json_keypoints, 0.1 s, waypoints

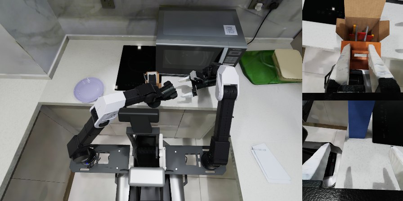R 370 -175 127, -6 94 -35, 100 7 0, 97. L 302 -12 192, 71 7 -71, 9 -100 -1, 29. Camera -147 -36 888, 49 3 -87, 4 -100 -2
{"right": {"points": [377.4, -287.7, 168.6, 311.7, -179.3, 126.7, 428.4, -171.4, 127.2]}, "left": {"points": [217.3, -20.3, 276.9, 304.0, -36.3, 191.9, 299.9, 12.2, 192.5]}}

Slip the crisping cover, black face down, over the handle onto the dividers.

{"right": {"points": [377.1, -288.3, 168.2, 310.9, -179.9, 126.5, 428.5, -172.3, 126.1]}, "left": {"points": [219.3, -26.7, 274.6, 306.0, -37.0, 190.1, 302.3, 1.0, 190.3]}}
